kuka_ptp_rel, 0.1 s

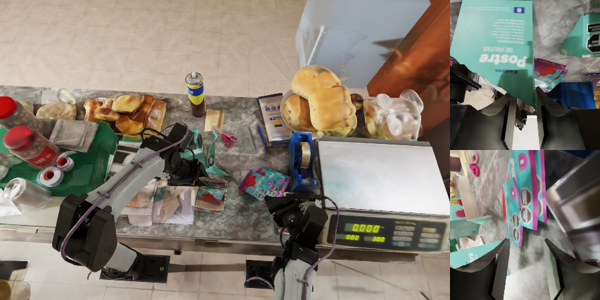R joints -22 39 3 -2 -31 44, 224 -204 47, 82 22 -52, -35 -52 -78, 42. L joints -22 95 68 -58 19 -109, 264 27 109, -3 -33 -94, 100 -8 0, 22. Camera 7 -45 894, 43 1 -90, 5 -100 1

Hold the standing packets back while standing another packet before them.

R: PTP_REL {A1 0.19, A2 -0.52, A3 0.04, A4 -0.48, A5 0.31, A6 0.16}
R: GRIP(41.7)
L: GRIP(21.4)
